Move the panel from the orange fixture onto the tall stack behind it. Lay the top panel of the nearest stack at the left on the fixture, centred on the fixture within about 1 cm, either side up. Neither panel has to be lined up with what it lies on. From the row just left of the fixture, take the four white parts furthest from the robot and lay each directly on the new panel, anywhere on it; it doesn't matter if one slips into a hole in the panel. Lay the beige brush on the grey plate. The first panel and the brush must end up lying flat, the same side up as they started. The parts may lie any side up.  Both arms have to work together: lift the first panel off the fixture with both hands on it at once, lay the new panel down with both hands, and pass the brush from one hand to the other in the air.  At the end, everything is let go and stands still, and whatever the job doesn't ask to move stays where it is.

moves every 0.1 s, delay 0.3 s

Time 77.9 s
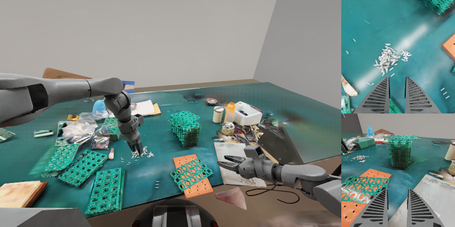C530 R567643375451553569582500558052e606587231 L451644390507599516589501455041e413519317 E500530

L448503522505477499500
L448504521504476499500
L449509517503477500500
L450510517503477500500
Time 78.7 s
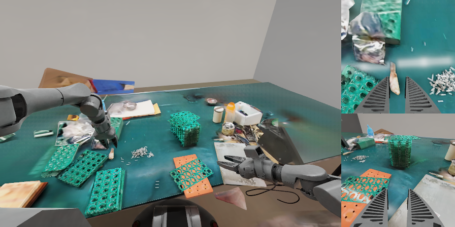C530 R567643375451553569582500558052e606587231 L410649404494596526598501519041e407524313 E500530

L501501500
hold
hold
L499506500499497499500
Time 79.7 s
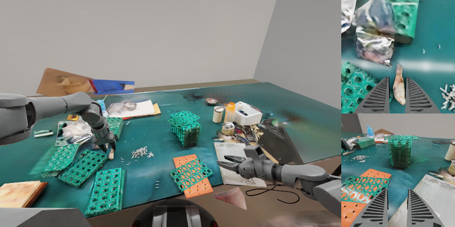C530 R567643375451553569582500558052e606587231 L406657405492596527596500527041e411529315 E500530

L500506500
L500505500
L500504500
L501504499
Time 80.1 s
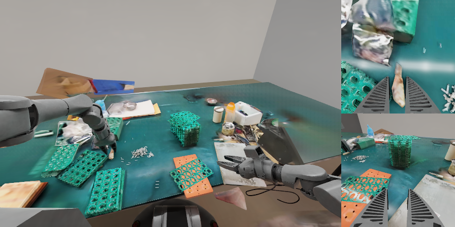C530 R567643375451553569582500558052e606587231 L407660405493596527596500527041e411530315 E500530

L501503499
hold
hold
hold
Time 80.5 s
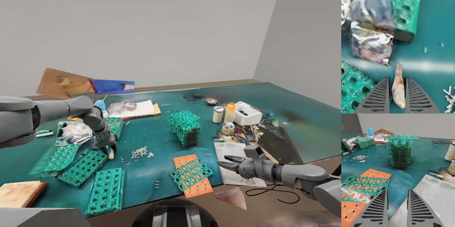C530 R567643375451553569582500558052e606587231 L407661405493596527596500528041e412531316 E500530

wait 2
L501501500500500500495
L501501500500500500495
L501501500500500500494
L502501500500500500494
L502501500499500500494
L503500499499500499494
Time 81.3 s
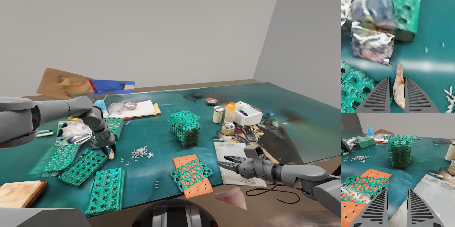C530 R567643375451553569582500558052e606587231 L406661405492596527596500528036e412531316 E500530

L502499499500500500494
L500500500
L500500500500500500504 B500500500
hold
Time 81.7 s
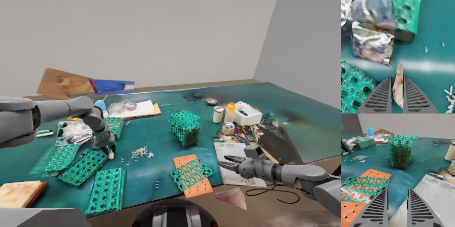C530 R567643375451553569582500558052e606587231 L406661405492596527596501528027e412531316 E500530

hold
hold
hold
hold
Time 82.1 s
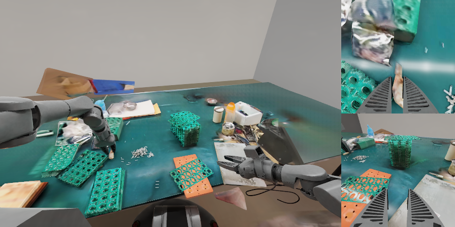C530 R567643375451553569582500558052e606587231 L406661405492596527596500528028e412531316 E500530

L500501500
L500501500500500500495
L500500500500500500495
L500500501500500500494
L500500501500500500494
L500500500500500500495
L500500500500500500507
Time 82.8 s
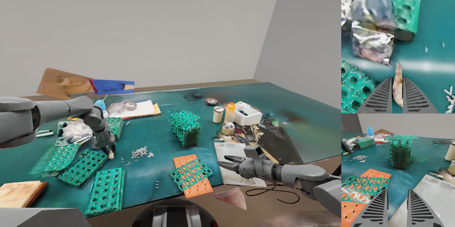C530 R567643375451553569582500558052e606587231 L406661405492596527596501528025e412531316 E500530

hold
hold
hold
hold
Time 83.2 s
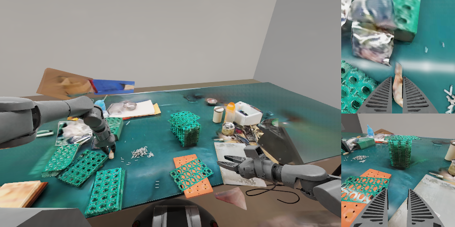C530 R567643375451553569582500558052e606587231 L406661405492596527596501528025e412531315 E500530

R486498501501501499500 L501488500
R473496502501502498500 L502477500
R455494502501503496500 L513468500501501498500
R447490504502504495500 L524465499501501497500
R442487505503504495500 L538474498501502496500
R444486507503504495500 L548484499502502495500
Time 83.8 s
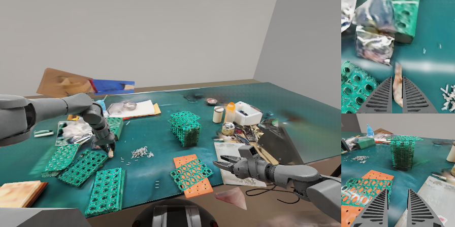C530 R559642375454554571583498556052e604589231 L407656405492596527596501528024e409529314 E500530

R444484508503504496500 L554491498502502495500
R445483509503505496500 L554494496501502495500
R445484509503505495500 L555495495501502495500
R444483510504505495500 L556495496502503495500e501507500
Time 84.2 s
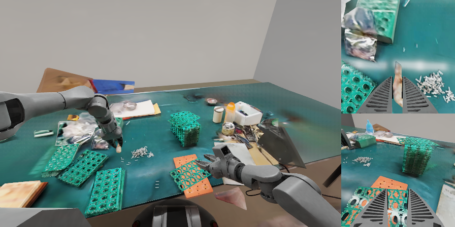C530 R536640375462556574585490551052e593594233 L423647404497596529597495526024e405525311 E500530

R444483510504505496500 L557495495502503494500
R444485509503505496500 L557497493501502494500
R447488511502504496500 L557496494501502495500
R448490514502504496500 L558495494501503495500
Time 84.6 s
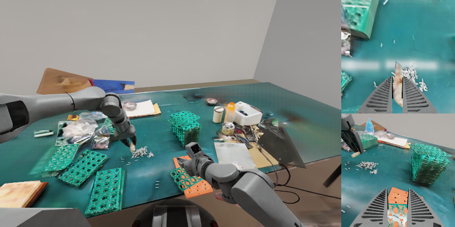C530 R513636376471555578587482545052e576600240 L445644403505595532597488522024e405527311 E500530

R464499521502503497500 L558495494501503494500
R478506525 L558495495501503494500
R493503518 L548496495501502496500e514497510
R496498507 L539497495500502497500e513494509
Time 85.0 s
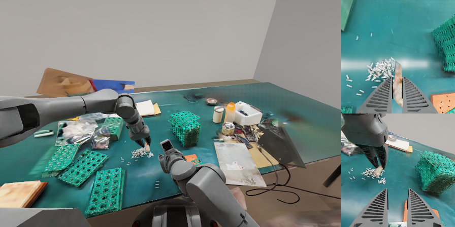C530 R492634380479555581588475540052e557601247 L467642402512593533596481519024e408529313 E500530

R498498502 L522492502501501497500
R499498502 L509495502
R499498502 L502498501
R499498502 L502498500
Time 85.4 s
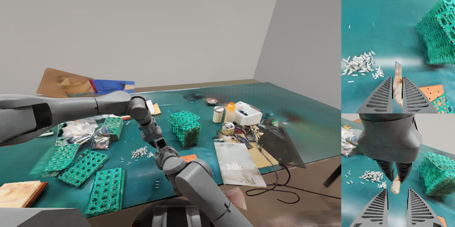C530 R489636385480555581589475539052e553601251 L483642400518592534596476517024e413530316 E500530

R499499502 L502499500
R499498501 L502499500
L502498500
L502498500
L502499500
hold
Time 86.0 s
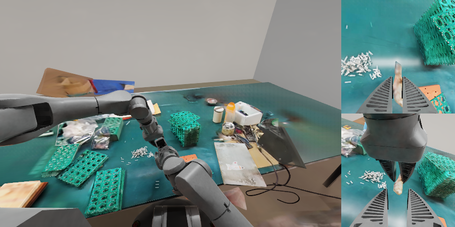C530 R489636385480554582589474539052e552601251 L484641400519592534595475517024e413529316 E500530

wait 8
R498506507
R496511514500502499500
R496513517
R496511517
R498508514
R499506511
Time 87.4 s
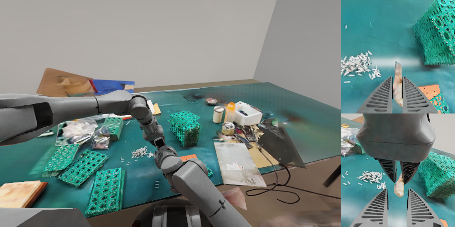C530 R488638388482555582589474538053e551600253 L485641400519592534595474517024e413529316 E500530

R500503506
R501502503
R501501501500500501495
R501501501500500501495
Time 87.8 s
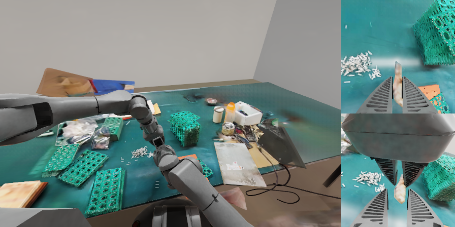C530 R486641393482554582589473537053e549599256 L485641400519592534595474517024e413529316 E500530

R502502501500500500495
R502502500500500500495
R502502500499500500495
R501502500499500501495
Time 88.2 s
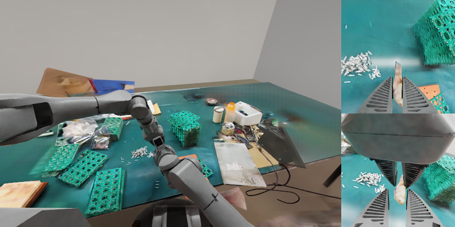C530 R486641393482554582589473538047e549599257 L485641400519592534595474517024e413529316 E500530

R501501501500501501495
R501501500500501501495
R501502499499500500495
R501504499499500500495
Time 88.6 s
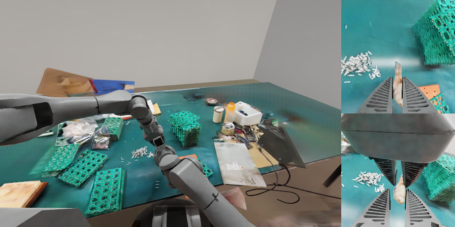C530 R486641393481554582589473538039e549599257 L485641400519592534595474517024e413529316 E500530

R501503499499500500495
R501502500500500500495
R501502500500500500495
R501502500500500501495
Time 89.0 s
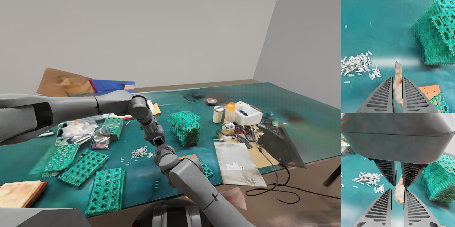C530 R486641393482554582589473537032e549599257 L485641400519592534595474517024e413529316 E500530

R500502500500500501508
R501502500
R501502499
R501502499
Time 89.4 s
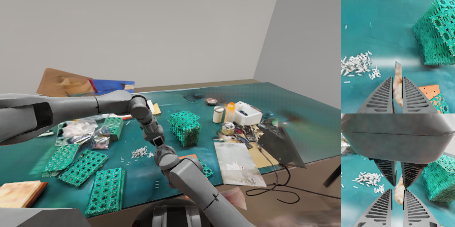C530 R486641393481554582589473538031e550600257 L485641400519592534595474517024e413529316 E500530

R501503499
R501503499
R501502499
R501502499
R501503499
R501503499
R501502499
R501502499
R501503499
R501503499
R501502499
R501502499
R501503499
R501503499
R501502499
R501502499
R501503499
R501503499
R501502499
R501502499
R501503499
R501503499
R501502499499501500506 L499500500500500500522
R501502499 L500500500500500500522
R501503499 L500500501500500500512
R501503500
